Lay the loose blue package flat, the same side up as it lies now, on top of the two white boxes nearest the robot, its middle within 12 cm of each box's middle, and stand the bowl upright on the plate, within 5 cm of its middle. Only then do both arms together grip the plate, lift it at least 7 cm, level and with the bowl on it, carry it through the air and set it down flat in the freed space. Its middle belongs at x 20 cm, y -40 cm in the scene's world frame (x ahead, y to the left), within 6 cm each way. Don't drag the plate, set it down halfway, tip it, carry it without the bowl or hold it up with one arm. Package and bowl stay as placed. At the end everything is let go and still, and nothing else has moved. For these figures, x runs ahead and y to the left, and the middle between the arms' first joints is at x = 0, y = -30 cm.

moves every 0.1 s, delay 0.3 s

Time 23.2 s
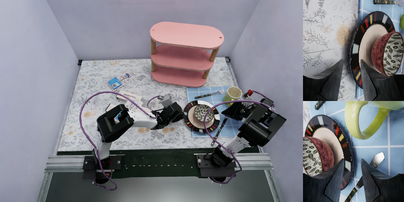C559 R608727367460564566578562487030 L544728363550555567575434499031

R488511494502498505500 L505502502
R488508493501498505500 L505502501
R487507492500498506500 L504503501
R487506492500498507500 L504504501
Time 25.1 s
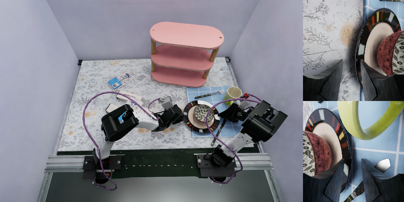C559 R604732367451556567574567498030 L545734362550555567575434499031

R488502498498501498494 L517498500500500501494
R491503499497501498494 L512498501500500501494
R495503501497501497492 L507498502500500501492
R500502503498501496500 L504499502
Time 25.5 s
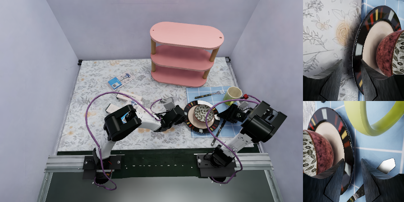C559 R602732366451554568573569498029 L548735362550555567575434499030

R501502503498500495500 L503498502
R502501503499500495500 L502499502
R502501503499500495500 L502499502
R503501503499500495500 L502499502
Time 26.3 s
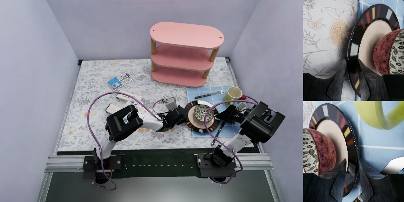C559 R599733365450555567571570496021 L550735362550555567575434499022

R503500502
R503500502
R503500502
R503500502
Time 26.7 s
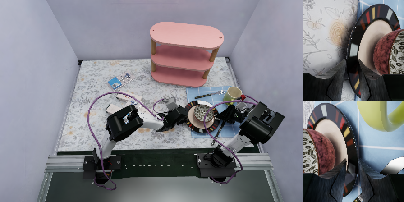C559 R599733365451557566573568495021 L551735362549555567575434499022

R502500501
R502500501
R502500501
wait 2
R501500500500500499492 L501499500501500500491
R501500500500500499492 L500499500500500500491
R501499500501500500494 L500500500500500500493
L499500500500500500495
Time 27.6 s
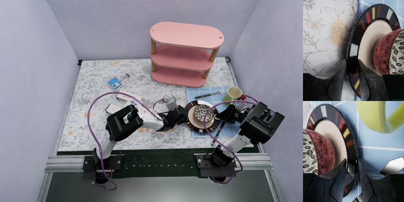C559 R599733366452557567573568495020 L551735362549555567575434499021

L499501500500500500495
L499500500500500500495
R499499500501500500490 L499501500500500500490
hold
hold
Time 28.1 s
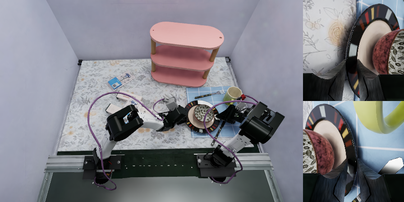C559 R600734366452557567574567495016 L551734362549555567575434499019

hold
hold
hold
hold
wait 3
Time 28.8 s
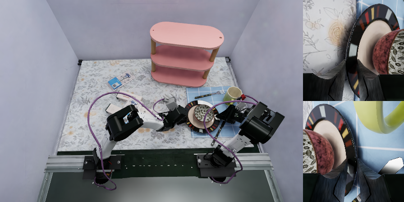C559 R600734366452557567574567495016 L551734362549555567575434499018

R499497500 L500498500
R499495500 L500496500
R498489500 L499489499
R497482499 L498483498
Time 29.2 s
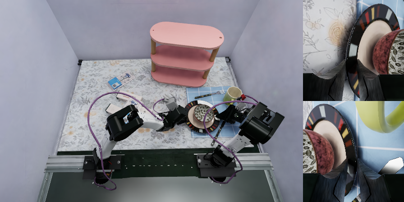C559 R600733366452557567574567496016 L551734362549555567575434499018

R495472498 L495472497
R493463497 L492461497
R489454497500499503490 L489451497
R488449498500499504490 L488445496
R486447499500498503490 L486444496
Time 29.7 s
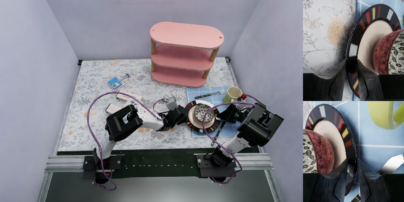C559 R600731365454558567576565495016 L551733362550555567574433500019

R484448500500497503490 L484445494502498501490
R479453500500496503490 L480450492502497501490
R476458500500495503490 L476454490502495501490
R470467499500493503490 L470463488502493501490
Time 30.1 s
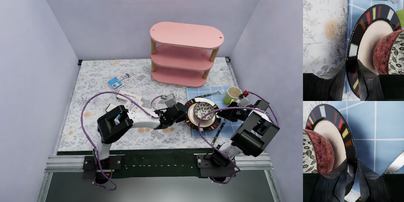C559 R597721363454558567575566495016 L548723360550556566575433500019

R466474499500492502490 L467471484503492500490
R463481498501491502490 L464478482503491500490
R462485498500491502490 L463483481503491500490
R461491496500491502490 L463487480502491500490
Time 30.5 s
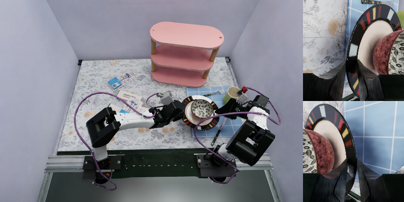C559 R590710362451558565575566498016 L541712357547557568575434504019

R461495496499491502490 L462491480502491501490
R460498496500491502490 L463493481502491501490
R461498497500491502490 L463493481503491501490
R461499498501492502490 L464495482503491500490
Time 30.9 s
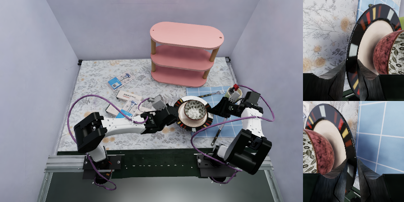C559 R579707361445558560575566505016 L530709351540556572574434510019

R461500499501491502490 L464496482503491500490
R464504500501492501490 L467500484503491500490
R467507501502493501490 L470503486503492500490
R474514502502495501490 L476510490503493500490
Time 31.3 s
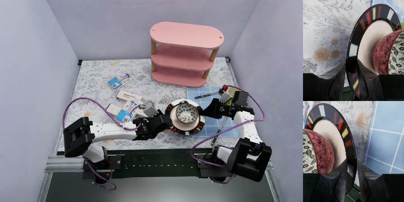C559 R567709358440559554574566511016 L520710345534557575574434516019

R479519503503496501490 L481516493503494500490
R487524506503497501490 L488521497503495499490
R491528509504498501490 L493525501504496499490
R495528511504498500490 L497526504504497499490
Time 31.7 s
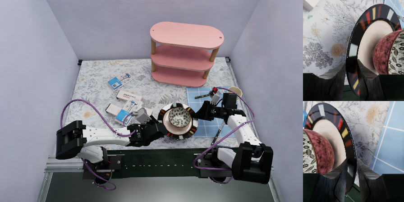C559 R558713356436559549573567515016 L512714340529557577573435521019

R498527512505499500490 L499526506504497499490
R499521513506499500490 L499520507505497499490
R499517513506499500490 L499516507505497499490
R498513513506499500490 L499511507505497499490
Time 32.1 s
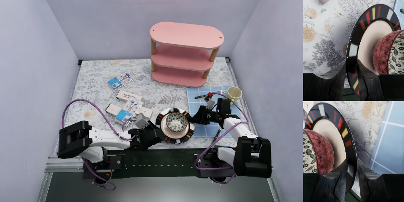C559 R555724354435560547572568514016 L509725337528558577573435523018

R498510513506499500490 L499508507505497499490
R498507513506499500490 L499506507505497499490
R499506512505499500490 L499504507505497499490
R499505512505499500490 L499503507504497500490
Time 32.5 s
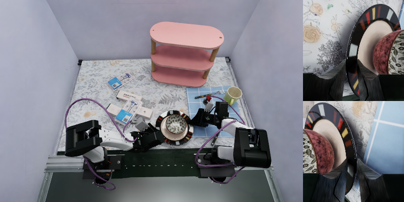C559 R555731354435560547572568515016 L509732337528558577573435523018

R499505512505499500490 L499503506504497500490
R499506510504500500490 L499504505504498500490
R500508508 L500506504503498500490
R500510506 L500506503
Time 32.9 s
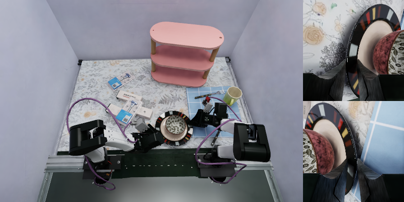C559 R555734355434558547572568516016 L509735338527557578572435523018

R501511505 L501506503
R501511504 L501505502
R502512502499500497490 L501505501
R502512501498500497490 L501505500
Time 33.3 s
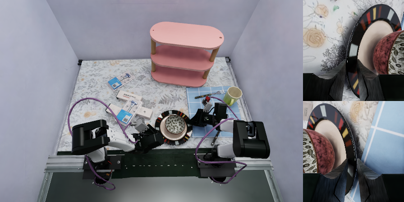C559 R554734357433555549570568519015 L508736339526555579571434523018

R502511500498500497490 L502505500
R502511500498501496490 L502505500
R503511500498501496490 L502505500
R503511500498501496490 L502505500
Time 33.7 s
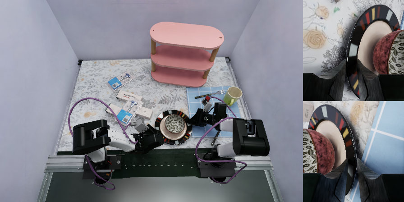C559 R554734358432554550570569520015 L508736339526554580571433522018

R502511500498500497490 L502505500
R502511500498500497490 L502505499
R502510499498500497490 L502505499
R502510499498500496490 L503505499
R502509499498500497506 L502504499499501501504
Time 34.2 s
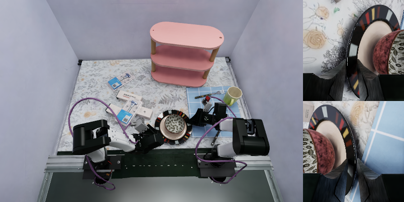C559 R554734358432554550569569520015 L508736339525554580571433522018

R502507499 L501503499
R502504499499500499514 L500502499500501500514
R501502500500500500511 L500501499500500500511
R502502500500500500512 L499502499500500500512
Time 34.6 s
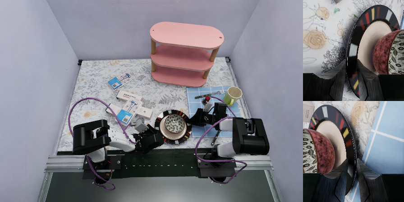C559 R554734358432554550569569520015 L508736339525554580571433522018

R505505502499502498500 L495505498
R508505503499502497500 L491505497
R511505503499502497500 L488505496
R515503505499502497500 L483503494499500503500
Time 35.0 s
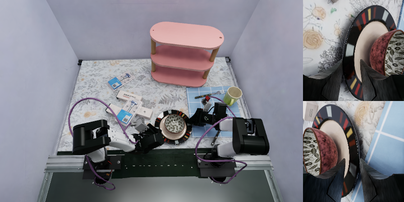C559 R553733357430552549567571522026 L509735340526552581569431522030

R520501506498502497500 L480501493499500503500
R522492508497503497500 L479491492499500503500
R521483509497503497500 L481482493499500503500
R520469507497502498523 L481469493499500503521
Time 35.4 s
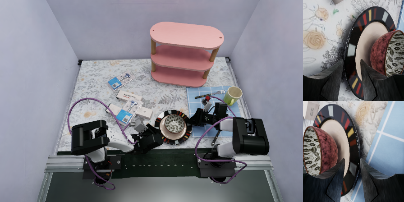C559 R554733357429550549567570524027 L507735339527552581569431522030

R518459504496501499522 L479463493499500504521
R516452502495500501540 L478459493498500505540
R514451498493500502531 L479456493498499505530
R509462493491499504535 L481466493498499506533
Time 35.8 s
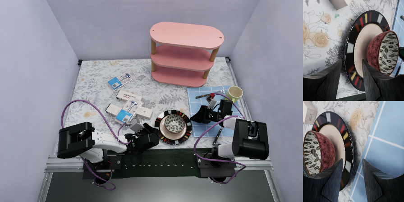C559 R559730360432552552570568524034 L504729338528552581568430521036

R504470489491499506517 L482479494498499507515
R499481488491498506510 L485494495498499507509
R496487489493499507500 L489500497499499506500
R496488493495499506500 L494498499499499503500
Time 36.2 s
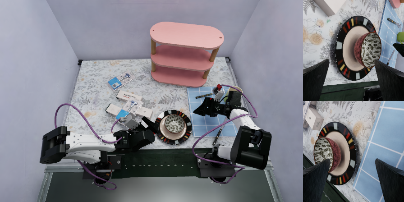C559 R566715365435554554573563524085 L500713336529551581567429520086

R496488496497499506500 L497496499
R497488498497499506500 L498495500
R497487499498500506500 L499494500
R498488500498500505500 L500494500
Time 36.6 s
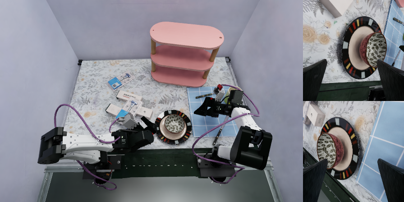C559 R566714362435556551573565522090 L497714335527554580571433521090

R498493499498500504500 L501495500
R498497498498500503500 L500498500
hold
hold
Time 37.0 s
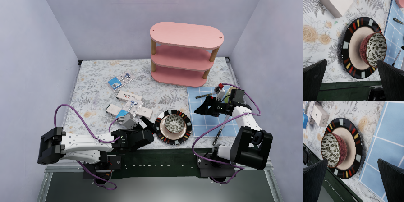C559 R566711362433554550571567522090 L496713335526554580571433522090

hold
R500502501
R501502501
R501502501
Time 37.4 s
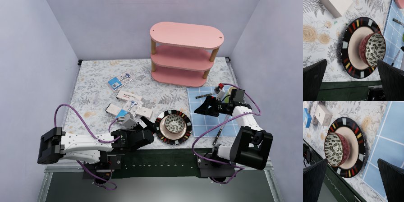C559 R565711362431553549569569522090 L496713335526554580571433522090

R501502501
R500502501
hold
hold
hold
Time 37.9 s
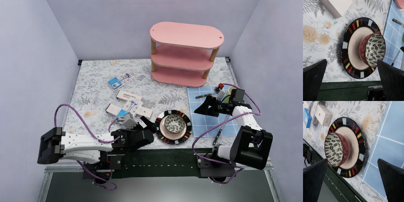C559 R565711362431554549569569521090 L496713335526554580571433522090

hold
hold
hold
R500502499
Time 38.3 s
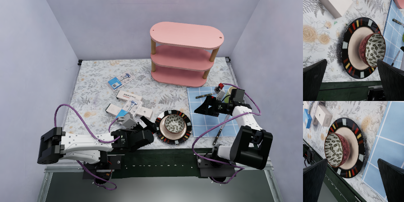C559 R566711362431553549569569521090 L496713335526554580571433522090

R500502499
R500502499
R500502499
R500502499
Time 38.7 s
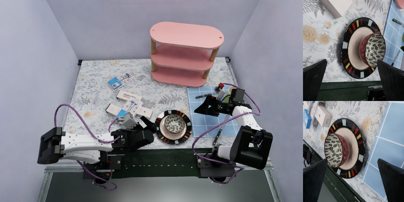C559 R566711362431553550569569521090 L496713335526554580571433522090

R500502499
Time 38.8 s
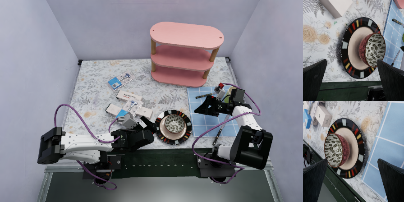C559 R566711362431553550569569521090 L496713335526554580571433522090

done
